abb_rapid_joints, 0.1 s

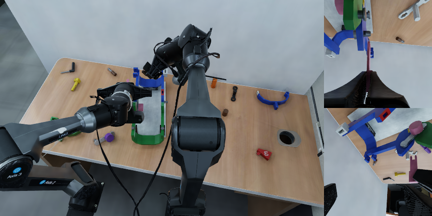R joints 6 95 -86 33 64 110, 378 14 239, 33 54 -78, -92 37 -14, 90. L joints -37 69 -36 70 40 84, 316 94 177, 82 17 -55, -20 98 0, 7. Camera -178 -117 807, 56 11 -82, 20 -98 1
T_ROB_R: MoveAbsJ [6.1,94.6,-86.2,32.9,63.7,109.9], vmax, fine, tool0;
T_ROB_R: g_MoveTo 90.0;
T_ROB_L: MoveAbsJ [-37.2,68.5,-35.7,70.4,39.8,84.5], vmax, fine, tool0;
T_ROB_L: g_MoveTo 7.3;

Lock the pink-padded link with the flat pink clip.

T_ROB_R: g_MoveTo 90.7;
T_ROB_L: MoveAbsJ [-35.5,71.0,-36.3,73.0,37.6,82.1], vmax, fine, tool0;
T_ROB_L: g_MoveTo 0.0;
